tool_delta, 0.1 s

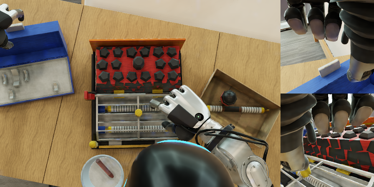R 67 727 68, -46 89 0, 54 27 -80, 34, tips -12 -83 137, -13 -129 139, 0 -89 87, 13 -92 84, 29 -94 79. L -243 694 238, 6 100 -2, 29 0 96, 49, tips -11 75 144, -13 138 146, 3 86 87, 16 91 87, 32 92 84. Camera 879, 3 99 16, 100 -3 0

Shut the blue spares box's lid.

R521510438527482513509t499502500i499497500m500500500 L527508521511505489505
